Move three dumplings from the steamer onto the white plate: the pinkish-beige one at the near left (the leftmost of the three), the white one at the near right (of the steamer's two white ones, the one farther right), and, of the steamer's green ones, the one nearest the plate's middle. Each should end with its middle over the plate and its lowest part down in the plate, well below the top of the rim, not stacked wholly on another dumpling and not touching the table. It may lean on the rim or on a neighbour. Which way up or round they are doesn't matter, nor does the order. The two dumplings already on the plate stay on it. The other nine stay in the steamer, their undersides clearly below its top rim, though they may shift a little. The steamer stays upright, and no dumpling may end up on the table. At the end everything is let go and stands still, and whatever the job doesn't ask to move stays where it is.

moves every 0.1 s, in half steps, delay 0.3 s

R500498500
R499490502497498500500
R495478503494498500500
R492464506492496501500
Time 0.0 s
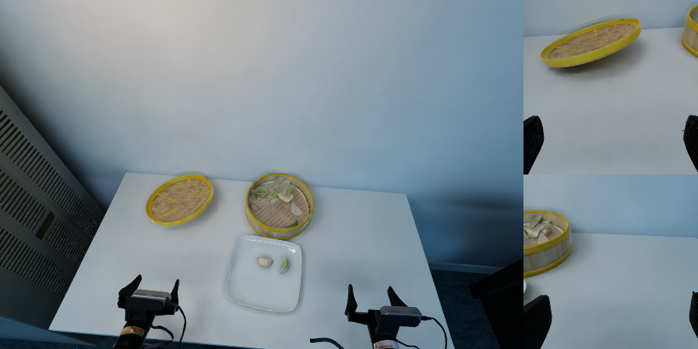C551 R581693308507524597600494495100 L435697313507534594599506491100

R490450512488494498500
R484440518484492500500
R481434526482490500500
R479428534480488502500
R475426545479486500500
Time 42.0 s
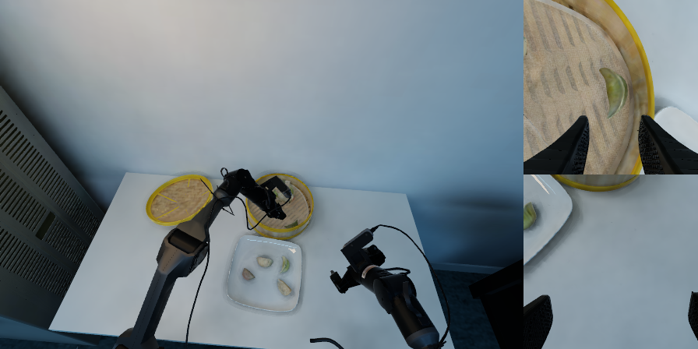C551 R568690324492582556582473551098 L527710373564576496536465414032

L535550506
L519542508497496503500
L511538509
L505528510505500510500
L499522507515502516500
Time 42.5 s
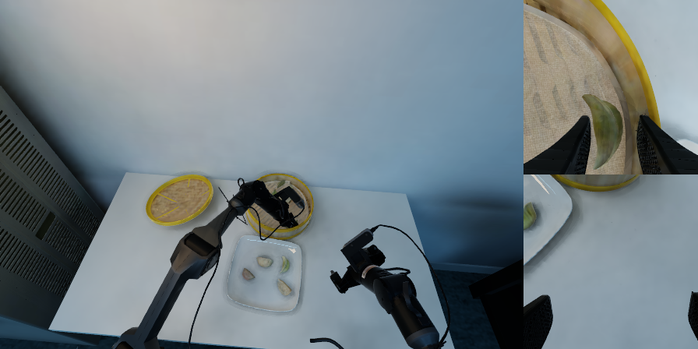C551 R568690324492582556582473551098 L537720372565576496536464414032

L497514510523506522495
L494512513529508527495
L494512513529508527500
L491514516529506527500
L491514513519502518500
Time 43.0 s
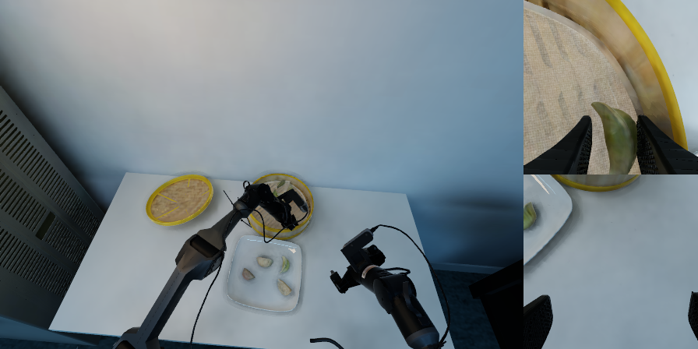C551 R568690324492582556582473551098 L538723373558581501535476409028

L491514511511498512500
L492514509505496507500
L492514509503496505500
L491514508502496504495
L492512506502496504495
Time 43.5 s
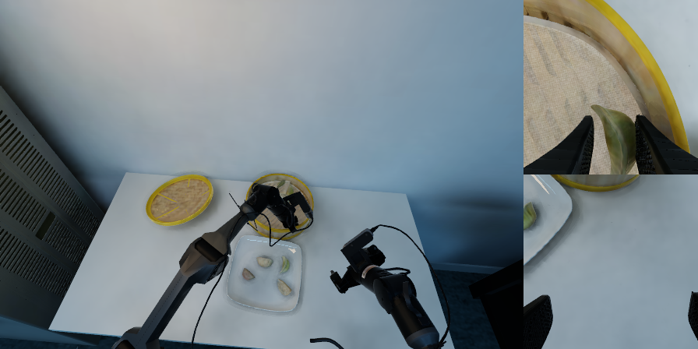C551 R568690324492582556582473551098 L538723374550586508532490406028

L492512506502496504495
L495512506500498503495
L495510506500498503495
L495508506499498502495
L495508506500500500508
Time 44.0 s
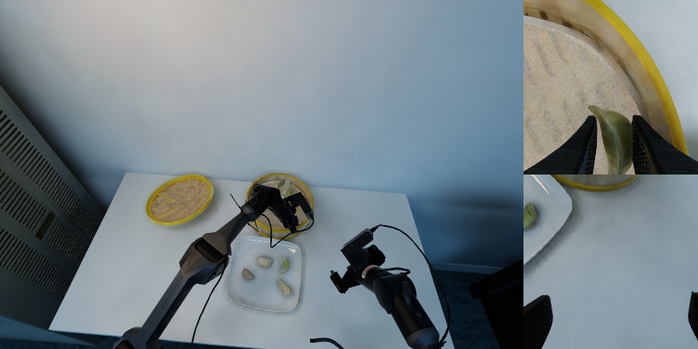C551 R568690324492582556582473551098 L539724374549587509533491406023

L495502506
L495494506503500497500
L494476508507498495500
L491460511509498492500
L489436507511498491500
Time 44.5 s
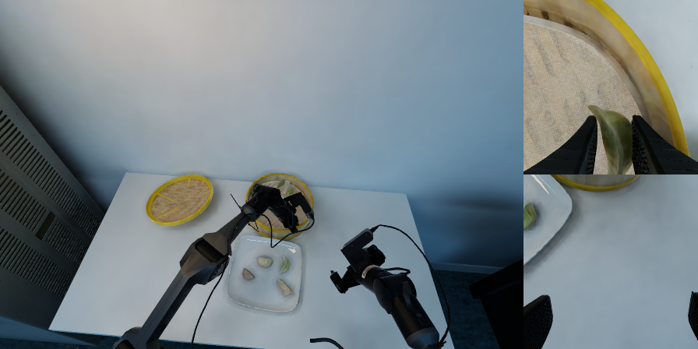C551 R568690324492582556582473551098 L539724374549587509533491406023

L490412502509498489500
L495398496508500488500
L503396490506502490500
L504422485504502493500
L504446485501502493500
